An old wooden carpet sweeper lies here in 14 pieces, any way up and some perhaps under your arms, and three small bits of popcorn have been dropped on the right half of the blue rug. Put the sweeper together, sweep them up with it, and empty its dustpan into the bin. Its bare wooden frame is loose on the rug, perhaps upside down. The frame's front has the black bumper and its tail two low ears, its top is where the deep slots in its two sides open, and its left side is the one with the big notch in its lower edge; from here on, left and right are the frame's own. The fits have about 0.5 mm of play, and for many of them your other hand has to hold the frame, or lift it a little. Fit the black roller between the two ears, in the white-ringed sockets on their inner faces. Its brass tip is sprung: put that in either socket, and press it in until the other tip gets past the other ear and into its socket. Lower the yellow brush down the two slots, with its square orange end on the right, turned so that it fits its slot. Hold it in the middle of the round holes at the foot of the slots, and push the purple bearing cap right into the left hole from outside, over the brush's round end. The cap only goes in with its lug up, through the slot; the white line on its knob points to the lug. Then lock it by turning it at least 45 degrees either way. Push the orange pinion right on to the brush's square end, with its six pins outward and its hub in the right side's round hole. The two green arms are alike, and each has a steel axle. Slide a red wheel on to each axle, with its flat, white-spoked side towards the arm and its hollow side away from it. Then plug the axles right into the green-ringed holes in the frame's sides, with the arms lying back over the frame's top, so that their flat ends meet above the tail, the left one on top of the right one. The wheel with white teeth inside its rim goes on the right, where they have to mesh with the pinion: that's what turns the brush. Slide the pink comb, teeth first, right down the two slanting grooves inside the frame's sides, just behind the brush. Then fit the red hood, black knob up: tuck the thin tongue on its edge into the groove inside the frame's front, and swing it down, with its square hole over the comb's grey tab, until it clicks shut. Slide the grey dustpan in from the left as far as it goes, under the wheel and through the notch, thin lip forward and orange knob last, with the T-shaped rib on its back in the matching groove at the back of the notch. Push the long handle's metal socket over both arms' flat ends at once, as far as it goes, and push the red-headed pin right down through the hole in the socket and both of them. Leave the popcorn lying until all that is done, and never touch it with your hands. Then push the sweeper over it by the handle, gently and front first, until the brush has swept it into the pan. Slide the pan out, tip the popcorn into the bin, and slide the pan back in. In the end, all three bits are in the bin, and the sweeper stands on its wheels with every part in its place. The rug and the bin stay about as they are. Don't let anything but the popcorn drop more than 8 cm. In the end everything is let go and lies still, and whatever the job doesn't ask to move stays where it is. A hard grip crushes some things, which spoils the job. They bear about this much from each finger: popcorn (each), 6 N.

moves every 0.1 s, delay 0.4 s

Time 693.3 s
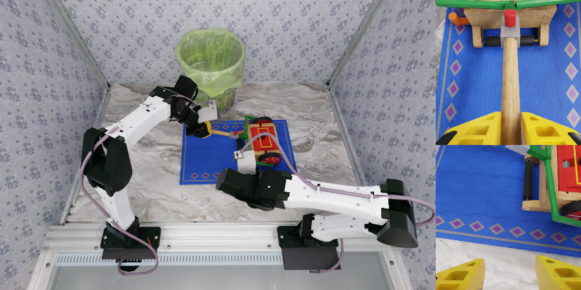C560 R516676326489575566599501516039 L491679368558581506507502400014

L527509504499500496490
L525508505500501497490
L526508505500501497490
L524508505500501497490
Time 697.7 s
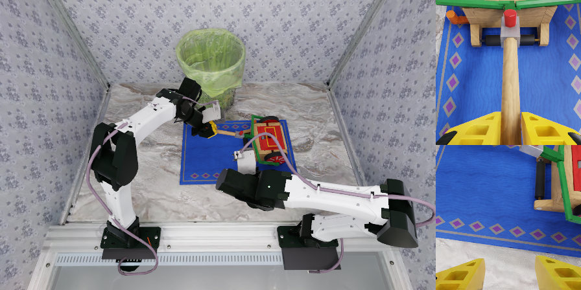C560 R516676326489575566599501516039 L494683370564577503505499400014

L463494494501498505490
L470494495501498505490
L473494494501498504490
L474494494501498504490
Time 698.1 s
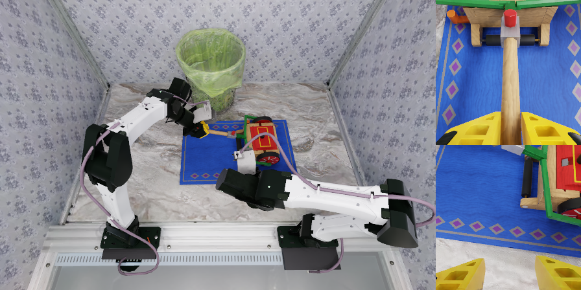C560 R516676326489575566599501516039 L486683370564577503505499400014

L474494494501498504490
L476494494500498504490
L477494493500498504490
L478494493500498504490
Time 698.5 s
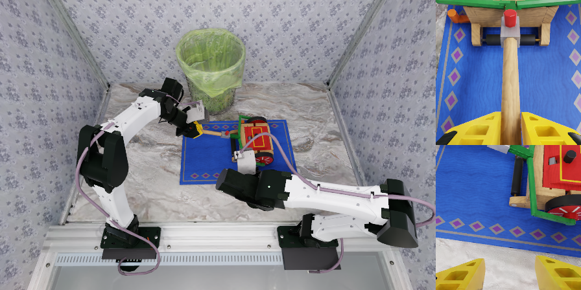C560 R516676326489575566599501516039 L481683370564577503505499400014

L477494493500498504490
L477493493500498504490
L480494493500498504490
L483494493500498504490
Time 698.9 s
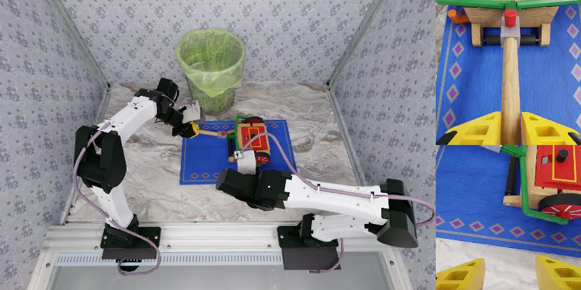C560 R516676326489575566599501516039 L477683370564577503505500400014

L486493493500498504490
L487493493500498504490
L487493493500498504490
L487493494501498504490
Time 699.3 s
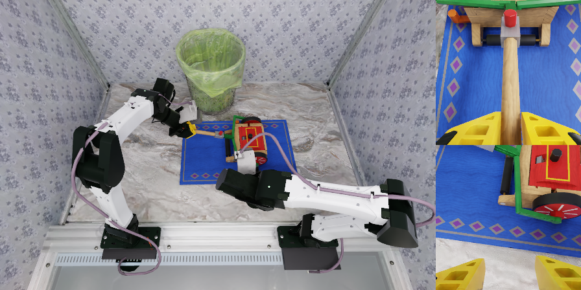C560 R516676326489575566599501516039 L475683370564577503505500400014

L488494495501498504490
L491495496501499503490
L496498498
hold
